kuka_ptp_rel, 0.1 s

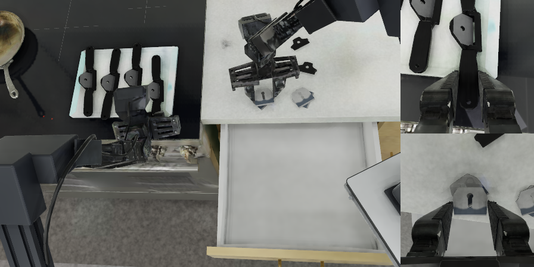R joints 16 36 21 0 30 32, 362 -189 32, 0 0 -100, -31 -95 0, 44. L joints -30 46 25 -12 -29 8, 447 64 27, 67 -28 -69, -38 -93 0, 24. Camera 2 3 850, 39 -2 -92, -42 -90 -16

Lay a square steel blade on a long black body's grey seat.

R: PTP_REL {A1 0.36, A2 -0.43, A3 -0.32, A4 2.24, A5 -0.70, A6 -5.30}
R: GRIP(40.5)
L: GRIP(12.4)
